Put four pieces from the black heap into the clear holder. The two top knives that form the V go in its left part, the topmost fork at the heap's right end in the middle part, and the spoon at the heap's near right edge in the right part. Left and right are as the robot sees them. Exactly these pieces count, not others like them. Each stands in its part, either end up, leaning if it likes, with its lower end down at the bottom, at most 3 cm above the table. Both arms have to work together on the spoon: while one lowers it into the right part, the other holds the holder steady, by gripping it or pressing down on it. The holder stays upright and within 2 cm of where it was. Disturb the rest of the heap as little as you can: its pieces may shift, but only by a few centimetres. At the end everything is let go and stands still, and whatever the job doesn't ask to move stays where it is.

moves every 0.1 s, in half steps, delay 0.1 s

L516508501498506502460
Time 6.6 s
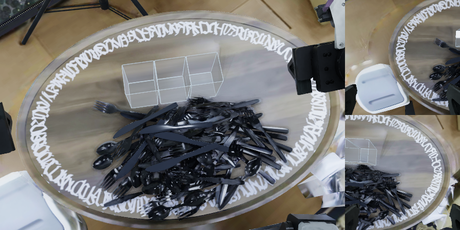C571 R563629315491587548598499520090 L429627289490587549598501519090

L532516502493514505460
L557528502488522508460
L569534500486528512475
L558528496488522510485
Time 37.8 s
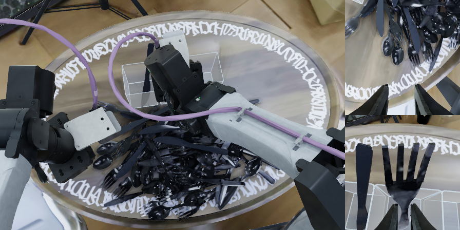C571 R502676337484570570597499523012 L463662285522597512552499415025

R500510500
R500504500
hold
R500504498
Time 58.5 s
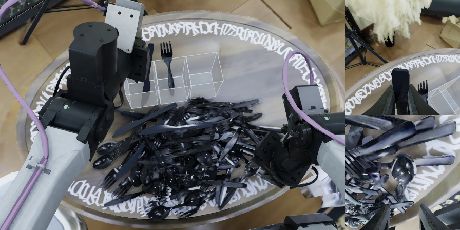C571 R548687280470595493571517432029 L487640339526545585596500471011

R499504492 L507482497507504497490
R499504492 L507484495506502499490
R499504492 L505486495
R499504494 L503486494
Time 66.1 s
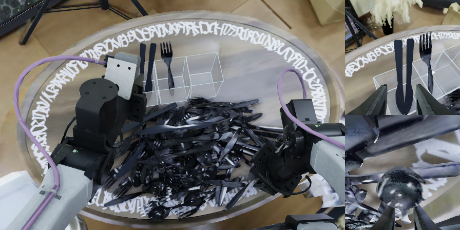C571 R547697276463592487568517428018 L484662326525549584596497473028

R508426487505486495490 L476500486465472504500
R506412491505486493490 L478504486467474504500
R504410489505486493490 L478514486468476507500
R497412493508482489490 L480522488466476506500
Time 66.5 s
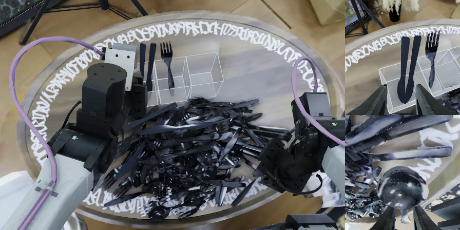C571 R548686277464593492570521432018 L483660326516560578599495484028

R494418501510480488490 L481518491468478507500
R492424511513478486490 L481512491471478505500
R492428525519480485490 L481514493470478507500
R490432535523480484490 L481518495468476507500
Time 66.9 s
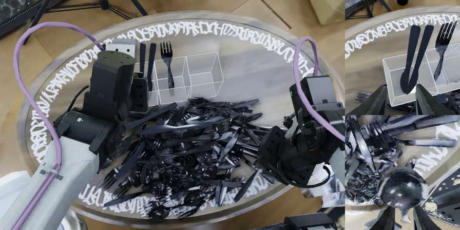C571 R546672280468595496578524442018 L481663326509571570600495493028

R492446533521484483490 L483518493472478507500
R490450543523484484490 L481524495472478507500
R489452551525482482490 L480530497472478507500
R490460547523484484490 L482524501477482506500
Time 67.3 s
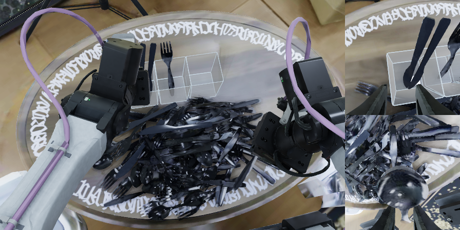C571 R542663286473596504585526453018 L480667327502580561600496502028

R488458557527482484490 L481528503481484507500
R485456564531480483490 L481530505483484507500
R487462561531482485490 L483520507487486506500
R482460570535480486490 L482522511489488506500
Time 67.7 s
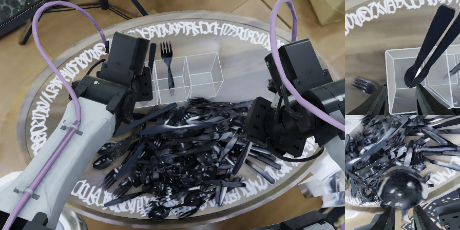C571 R539657293478597511590525464018 L481673329499585553600497507028

R480462578537478484490 L479522513493490505500
R481464572533480486490 L480516511495490505500
R478466581537478486490 L478524508493492505500
R475466587539478487490 L479534506489492506500
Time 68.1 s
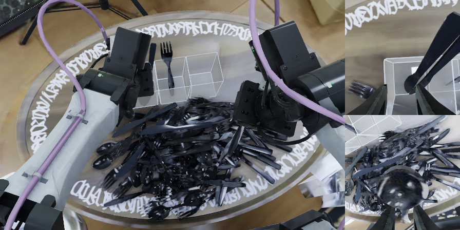C571 R536653301481596520594523475018 L480675332497585552600497509028

R476470581537480488490 L479536502489492506500
R470470588539478487490 L480542499487492506500
R467472594541476487490 L479548490483494505500
R468474592541478489490 L480550488481494507500
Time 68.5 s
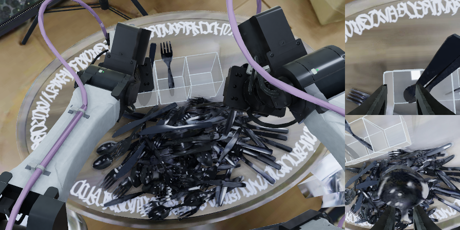C571 R533651309484595528597521486018 L480675335497584554599497510028

R464476599543478489490 L481550482481494507500
R464478603543478489490 L480550476479494506500
R462476603543478489490 L479550472479494506500
R462476599541478489490 L481550470479496506500
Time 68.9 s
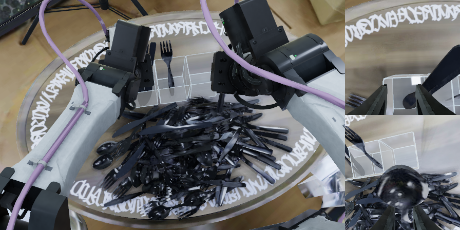C571 R528652321485591539599517500018 L480674337496583556599497511028

R466472589540482491490 L481550470477496506500
R468470580536484492490 L481550470477496506500
R474470567531488495490 L481550470479496506500
R475470559529490497490 L479550470479496506500
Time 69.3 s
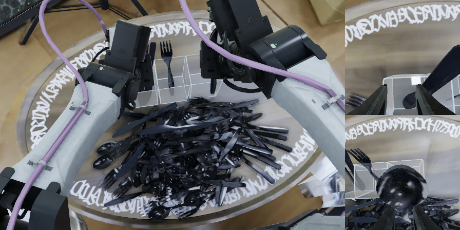C571 R524653331485587547599512510018 L480674337496583556599497511028

R479472551527490497490 L479550470479494506500
R481472548525492496490 L481550470479496506500
R482474546523492496490 L481550470479496506500
R483474542521494498490 L481550470477496506500
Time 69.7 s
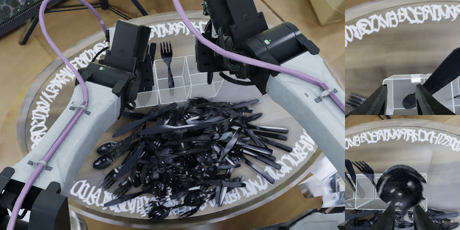C571 R522652335484585551598510515018 L480674337496583556599497511028

R483472542521494498490 L481550470477496506500
R483472542523494498490 L479550470479496506500
R483474540521496498490 L479550470479496506500
R486474532518496499490 L479550470479496506500
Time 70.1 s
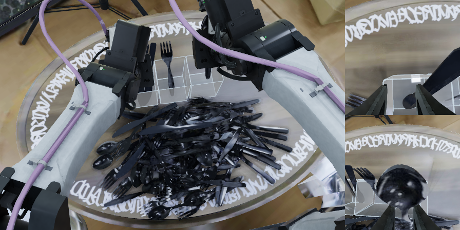C571 R521652338483583552598509517018 L480674337496583556599497511028

R487474528516498499490 L479550470479496506500
R490474525516498501490 L479550470479496506500
R490474525516498501490 L479550470479496506500
R490474523516500501490 L479550470479494506500
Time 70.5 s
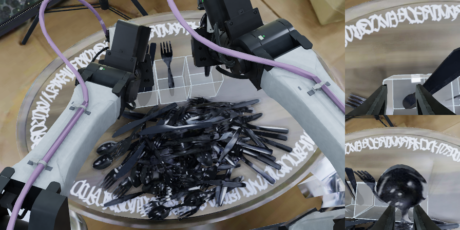C571 R520652339483583554598508518018 L480674337496583556599497511028

R490476523514500500490 L479550470479496506500
R490476521514500500490 L479550470479496506500
R492476521514500500490 L479550470479496506500
R492476521514500500490 L479550470479496506500
R490476521514500500490 L479550470479496506500
R490476521514500500490 L479550470479496506500
R490476521514500500490 L479550470479496506500
R492476521514500500490 L479550470479496506500
R492476521514500500490 L479550470478496508500
R493478519512500500490 L479550470479494506500
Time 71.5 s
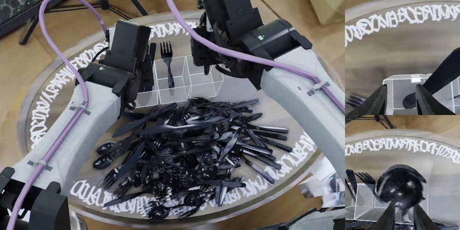C571 R520652340483582555598508519018 L480674337496583556599497511028

R493480517512500500490 L479550470479496506500
R493482517510498500490 L481550470477496506500
R493482515510498500490 L481550470477496506500
R493482515510500500490 L479550470479496506500
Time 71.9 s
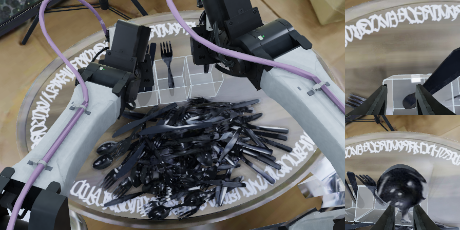C571 R520651340483581556598508519017 L480674337496583556599497511028

R493484515510500500490 L479550470479496506500
R493484515510500500490 L479550470479496506500
R493484515510500500490 L479550470479496506500
R496484513508500499490 L479550470479496506500
R496484513508500499490 L479550470479496506500
R496484513508500499490 L479550470478496508500
R496486513508500499490 L479550470478496508500
R496486513508500499490 L479550470479496506500
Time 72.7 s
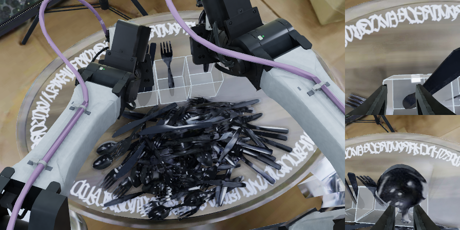C571 R520651340483581556598507519017 L480674337496583556599497511028

R496488511508500501490 L481550470477496506500
R494490511506500501490 L481550470477496506500
R494490509506498501490 L479550470479496506500
R494490509506498501490 L479550470479496506500
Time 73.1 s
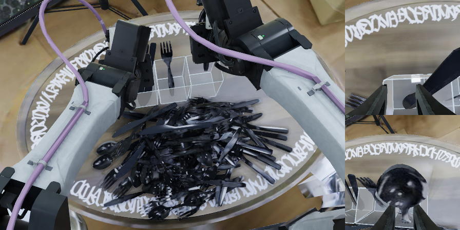C571 R520650341483580557598507519017 L480674337496583556599497511028

R494490509506498501490 L479550470479496506500
R494490509506500501490 L479528470479496506500
R494490509506500501490 L479506470479496506500
R496490510506500501490 L473500471479494506500
R494490509506500501490 L468496472481494507500
R494490509506500501490 L473496479485494505500
R494490509506500501490 L480496486489496504500
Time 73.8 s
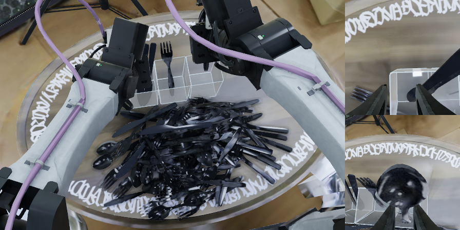C571 R520651341483580557598507519017 L478675335495586550599498512028

R496490510 L488494490493496503500
R496490510506500501490 L489494492495498503500
R497490508 L489494494495498503500
R497492508 L489494494495498503500
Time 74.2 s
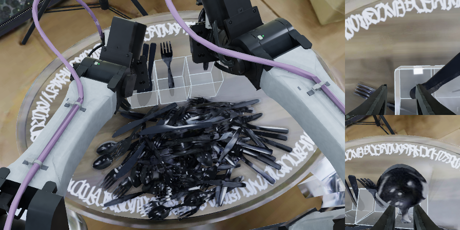C571 R519650341483580557598507519017 L478675334495587549599499513028

R497492508 L489494494495496503500
R497492506 L489494494495496503500
R497492506 L489494494495496503500
R497492506 L489494494495498503500
R497492506 L489494494495498503500
R497492506 L490494496
R497492506 L490494496
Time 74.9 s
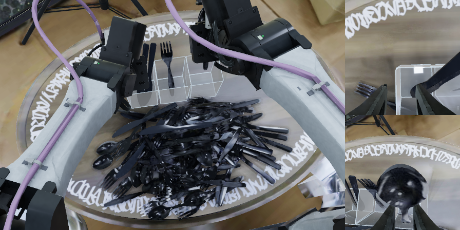C571 R519650341483580558598507519017 L477675333494588548599499513028

R497494506 L492494499
R499494506 L492494499
R499496504 L492494499
L492494499
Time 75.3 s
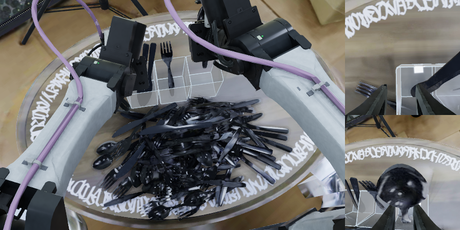C571 R519650342483579559598507519017 L477675333494588548599500513028

L492494499
L492496499
L494500497
L496502497
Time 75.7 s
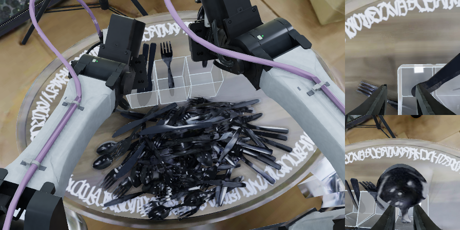C571 R519649342483579559598507519017 L477674333494588547599500513028

L496502497
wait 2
L498510500
L498518500
L500526500
L500524500
L498526498
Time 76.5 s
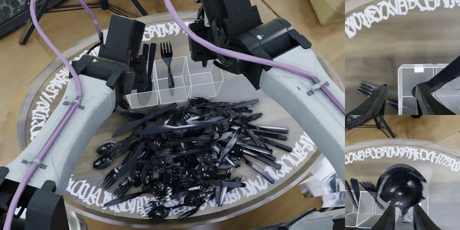C571 R519649342483579559598507519017 L477675333494588547599500513028

L498526498
L498528498
L500528498
L500526498
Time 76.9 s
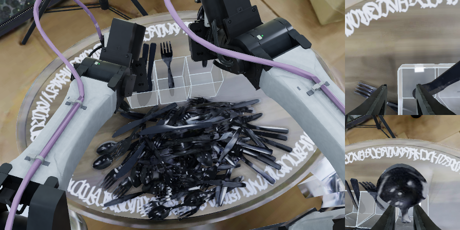C571 R519649342483579559598507519017 L477678333494588547599500513028

L498520500
L498514498
L498512498
L499512496
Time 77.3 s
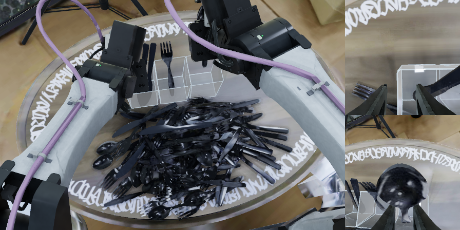C571 R519649342483579559598507519017 L477679334494588547599500513028

L499512496
L499512496
L499512496
L499512496
L499512496
L499512496
L499510496
L498508498
